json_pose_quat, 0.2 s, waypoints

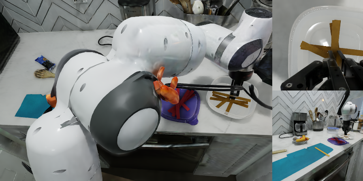R 505 -372 38, -8 -8 -99, -98 18 6, 11. Camera 27 -191 702, 53 25 -81, 26 -96 -12
{"arm": {"position": [0.505, -0.372, 0.038], "rotation": [0.057, 0.640, -0.766, 0.007], "gripper": 0.011}}

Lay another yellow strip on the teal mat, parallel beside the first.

{"arm": {"position": [0.482, -0.353, 0.113], "rotation": [0.058, 0.635, -0.770, 0.006], "gripper": 0.000}}
